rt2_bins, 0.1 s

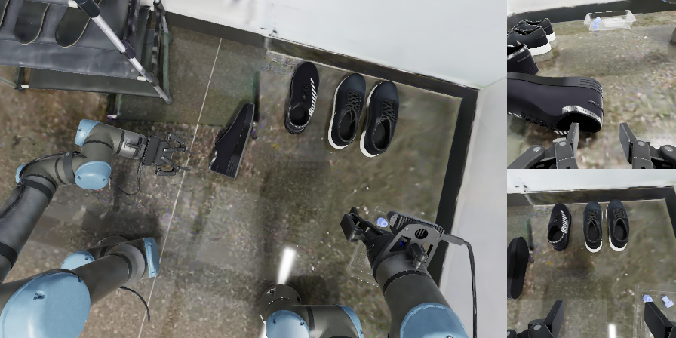R 368 -370 435, 48 0 -88, -2 -100 -1, 87. L 394 124 123, 3 -83 -55, -100 2 -8, 50. Camera 336 -112 1079, 9 3 -100, 27 -96 0

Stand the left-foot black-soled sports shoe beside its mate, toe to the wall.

0 128 128 128 128 128 128 0 128 126 124 128 128 128 111
